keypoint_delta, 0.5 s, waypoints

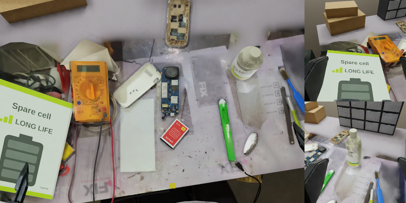R 289 799 108, -47 28 84, 87 0 49, 81. L -264 810 26, 23 28 93, 97 0 -24, 81. Camera 993, 0 99 16, 100 0 0

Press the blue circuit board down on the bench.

R461501512498527480492523490 L535494543513522470560515491
